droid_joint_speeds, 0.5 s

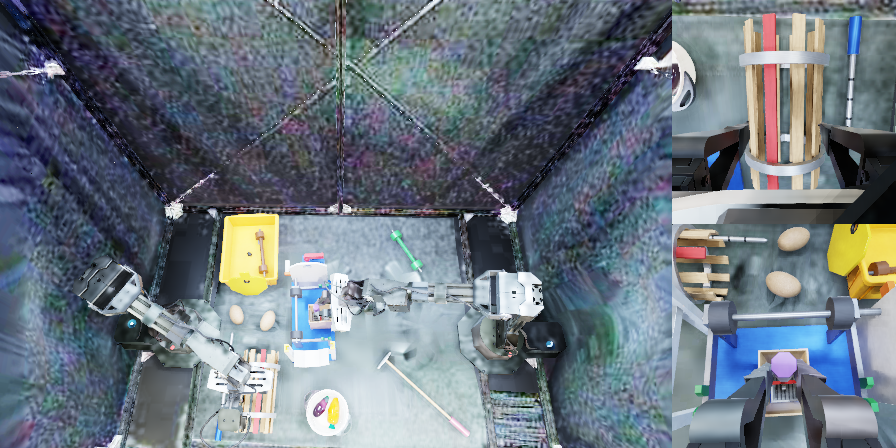R joints -8 11 9 9 34 165, 48 58 150, -2 59 -81, 100 3 0, 16. L joints -29 -15 30 -7 68 63, -157 224 150, -16 -2 -99, 1 100 -2, 61. Camera -225 -6 1236, 45 2 -89, 2 -100 -1

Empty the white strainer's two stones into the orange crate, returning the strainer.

[0.00, 0.08, -0.16, -0.02, 0.08, 0.02, 1.00, 0.00, 0.00, 0.00, 0.00, 0.00, 0.00, 0.05]
